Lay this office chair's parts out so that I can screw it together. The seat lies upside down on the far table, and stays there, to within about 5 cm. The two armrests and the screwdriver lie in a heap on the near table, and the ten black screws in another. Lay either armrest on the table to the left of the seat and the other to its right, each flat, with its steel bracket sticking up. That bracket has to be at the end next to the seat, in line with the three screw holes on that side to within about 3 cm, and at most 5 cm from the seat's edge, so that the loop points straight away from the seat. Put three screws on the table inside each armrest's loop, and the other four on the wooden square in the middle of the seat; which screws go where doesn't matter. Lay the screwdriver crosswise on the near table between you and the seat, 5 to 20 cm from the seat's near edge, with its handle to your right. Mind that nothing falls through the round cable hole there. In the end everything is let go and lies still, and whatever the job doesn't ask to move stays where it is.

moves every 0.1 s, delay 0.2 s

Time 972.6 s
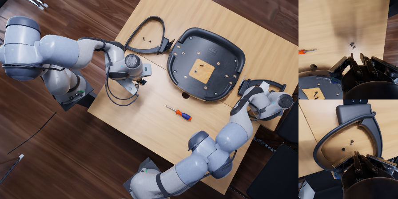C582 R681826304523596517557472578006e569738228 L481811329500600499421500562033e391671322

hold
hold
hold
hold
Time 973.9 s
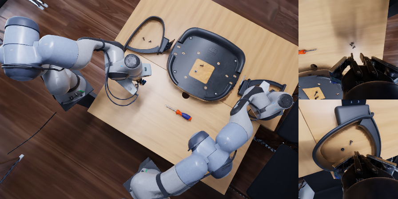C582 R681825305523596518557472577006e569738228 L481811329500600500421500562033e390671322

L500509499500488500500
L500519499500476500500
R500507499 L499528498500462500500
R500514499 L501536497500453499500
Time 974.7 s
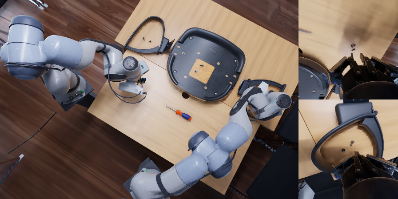C582 R681829304523596517557472577005e569740228 L479818328500600499401500517033e395672323

R501505501500500500523 L508537500499493500500
R502501501500500500523 L508534501499497499500
R502499501500500500523 L509529502
R501499501500500500511 L510525501
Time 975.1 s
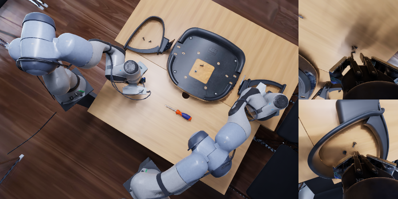C582 R680833304523596517557472577012e569742228 L478827328499600500400499498033e403674328

R500494501 L510522500
R500488500 L511519498
R495473501 L511516497
R490460500 L511514496
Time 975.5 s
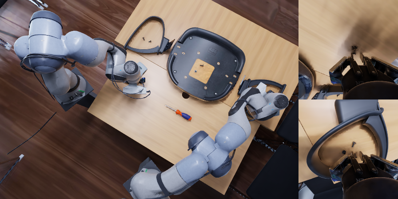C582 R681832305524595518557471577029e569742228 L478832329499600500400499497033e408676331

R472450500498499502500 L510513496500500499467
R453445500497498503500 L510511496500500499467
R428448499495496505500 L510511495500500499470
R410452498495495505500 L508511495499500499485
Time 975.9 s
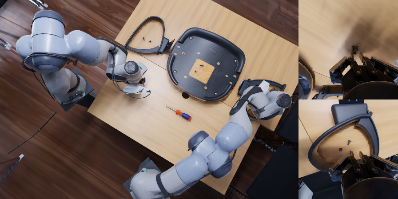C582 R681823307526595519555469577029e567737229 L478833329499600500400499497023e410677332

R397458494494495505500 L505514495
R391463489494495505500 L504514495
R389469484494496505500 L504512495
R391472481494496504500 L504509495
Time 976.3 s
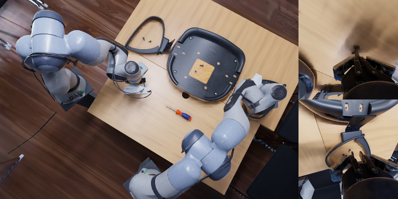C582 R661810313523596518551472581029e557717230 L479833329500600500400500497004e410677331

R393477480494496504500 L504502495
R394481481494495504500 L504495495
R395486482495495504500 L506481502499498500497
R396489483496495503500 L507468509499497500497
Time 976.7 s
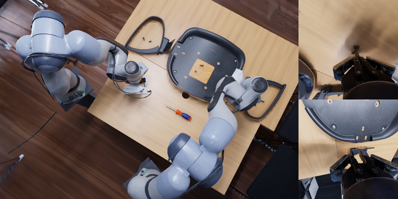C582 R632802316518597515547478586029e542698227 L479833329500600500400500497003e409676331

R397493483496495503500 L512465532500494500498
R398495484496495503500 L516467551501491500498
R398496485496495504500 L521476570501487500498
R399496486497495504500 L524486582500484500498
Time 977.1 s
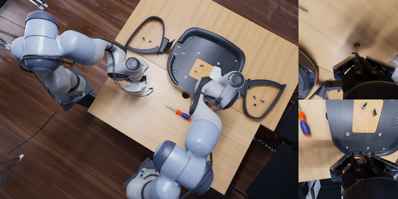C582 R603800317515598511542483589029e530688222 L481826333500600499400500493003e404675330

R399496487497495504500 L527495588499483500498
R400496486496495504500 L529502590499483501498
R401496486496495504500 L532508590499483501498
R402497486495495504500 L534511590499483502498
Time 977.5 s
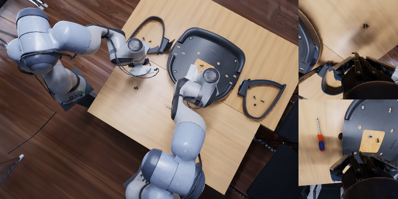C582 R573800320512599510536487592029e521683217 L485817356502600501403502477003e401674333

R404498485495495504500 L534513592499484502498
R405499485495494504500 L534512594499483503498
R407500486495494504500 L532512592500484503498
R408502486495495503500 L530512589500484503498
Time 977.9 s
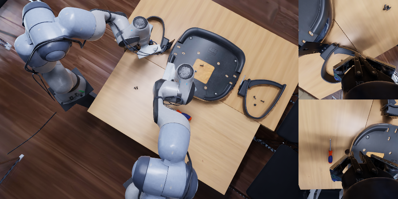C582 R543800322508599508530490595029e514680215 L492815381502600500409502459003e407677342

R410504487495495503500 L527517577501486502498
R411506487495495503500 L524522568501487502498
R414509489495495503500 L518534550501490503498
R417511491495495503500 L513544536500493503498
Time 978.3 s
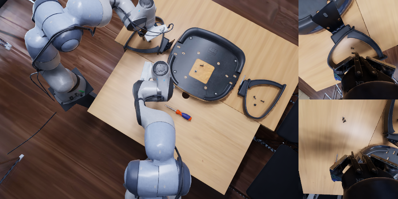C582 R514801324505600506524493597029e508680215 L499814405503600499416502447003e414683352

R426514494495496503500 L508545523500495503498
R434515497495497503500 L506541516501497503498
R450518498495498503500 L505531514502498502498
R462521498495499502500 L504522514503498501498
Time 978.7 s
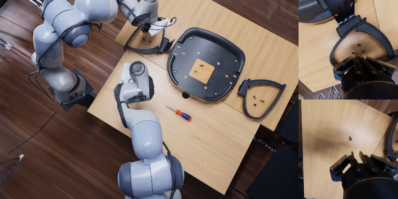C582 R488803323502600505517495598029e503681217 L502821412501600498419500442003e419689358

R478522497495500502500 L503516514503498501498
R489521496496501501500 L503514513503498501498
R496515496497501501500 L502515513503498501498
R499509495 L502515513503499501498
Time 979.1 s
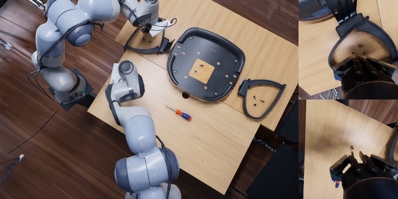C582 R476808323500600503515497599029e500684221 L502824412501600497419499441003e421691359

R499505495 L501515512503499501498
R499502494 L501515512503499501498
R499502494 L501515512503499501498
R499502494 L501515512503499501498
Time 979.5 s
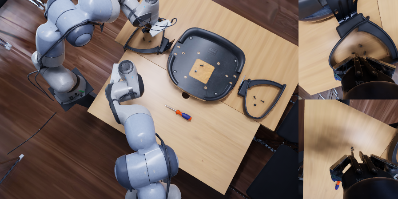C582 R476810324500600502515498599029e500685223 L502823413501600497419499441003e421691359

R499502494 L501515512503499501498
R499502494 L502515511
R499502494 L502512509
R499502494 L503508505
R500502494 L503503502
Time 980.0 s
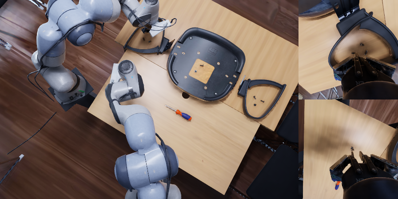C582 R476810324500600502515498599029e500685223 L502826415500600500420500440003e422692360

R501502494 L503500501
R501501495 L502499500
R501500497
R501499498
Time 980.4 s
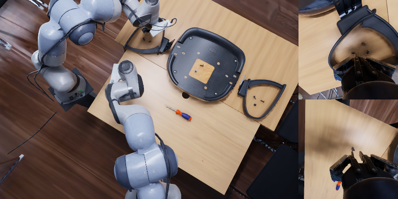C582 R475811323500600501516499599029e499685223 L503827416500600500420500440003e423693362

R501499498
R501499498
R500499498
R500499498
R500499498
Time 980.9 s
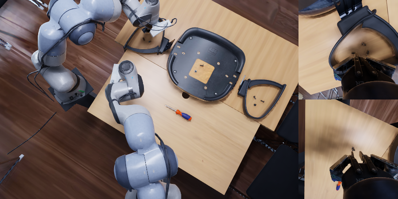C582 R475811323500600501516499599029e499685223 L503827416500600500420500440003e423693362

R501499498
R501499498
R501498498
R501498498
R500508499 L500506500
R500518499 L500511500
R500527500 L500514500
R500533503 L501516501
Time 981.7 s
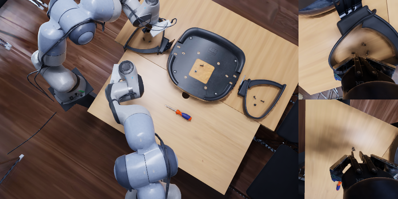C582 R475812322500600500516500599029e499685223 L503828416500600500420500440003e423693362

R499535505 L502513502
R499535505 L502509502
R500532505 L502505503500500500526
R500529506 L502502503500500500526
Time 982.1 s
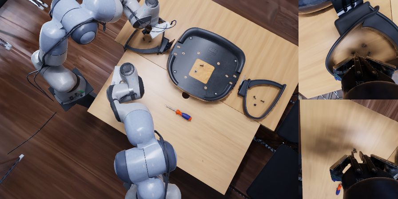C582 R475821321499600499516501599029e498688227 L502832415500600499420499440003e424695363

R500525506 L501502502500500500525
R500522506 L500502502500500500512
R500518507 L500498502
R500515507 L500495502
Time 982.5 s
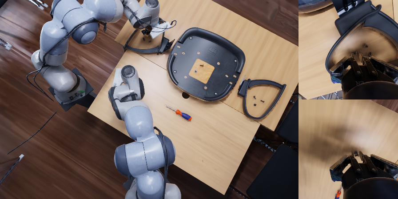C582 R475830321499600499516502599029e498692232 L503833415500600499420499440028e425696364

R500511508 L500492502
R500508508 L500491501
R500506508 L499489500
R500504508 L498487499
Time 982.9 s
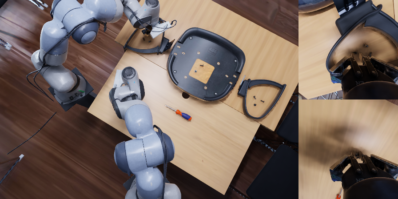C582 R475835321499600498516502599029e497694234 L503832416500600500420500440029e425696364

R500503509502499499472 L496483496
R500503509502499499472 L495478494
R500503508502499499472 L493474492
R500503507502499499488 L492472491
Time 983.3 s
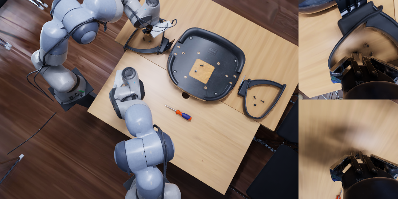C582 R475835321499600499516502599021e497695234 L504831416501600500420501440029e424695364

R501501507502499499488 L491472490
R501499507502499499488 L490473489
R501491507 L489478486
R501483507 L487483484499501501500
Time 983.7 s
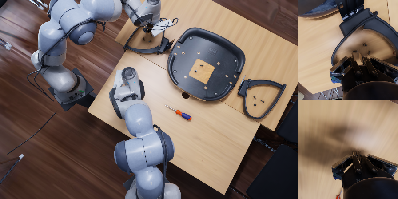C582 R475835321499600499516502599013e497695234 L505825416501600500420501441029e423693362

R508465508501500499490 L487486482
R515449507501502499490 L486488481
R538436508501505499490 L486488482
R557429509501509499490 L486488482
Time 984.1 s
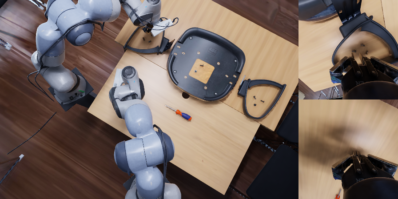C582 R475833323499600499516501599013e498694233 L505822414501600500419501441029e421691360

R575433510500512500490 L487487482
R585439510500513501490 L487487482
R590455512500513501490 L487487482499501500500
R592469513500513501490 L487488482
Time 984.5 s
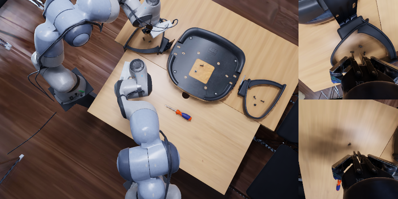C582 R491815327501600500527500596013e502688227 L504821411500600500419500442029e420689359

R592483515500514501490 L487488482
R592491517500514502490 L487488482
R593496520500514502490 L488488482
R594499523500514501490 L488487482
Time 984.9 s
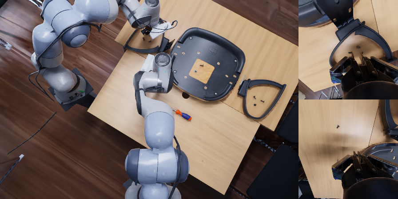C582 R520805330501600500543499590013e509686224 L503819409500600500418500442029e419688357

R595498525500514501490 L486487470500501500500
R595496526500514501490 L483487459500502500500
R590491526500512501490 L480486450500503500500
R586488525500512501490 L479485446500504499500
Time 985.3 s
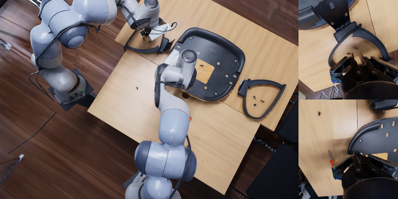C582 R548803334501600500559499581013e517690228 L502818405500600500418500443029e417686355

R575490523500510501490 L474484432500505499500
R566494522500508501490 L470483418500505499500
R549509518500505501490 L466482407500506499500
R535522515500503501490 L464480401500506498500
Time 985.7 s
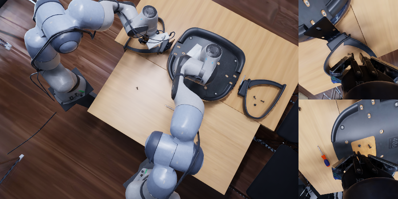C582 R573800339501600500570499572013e525697234 L499816390499600499415499448029e413681348

R521527511 L463479400500506498500
R513526508 L462479402500505497500
R510515507 L462480408500505497500
R509506507 L464481414499504497500
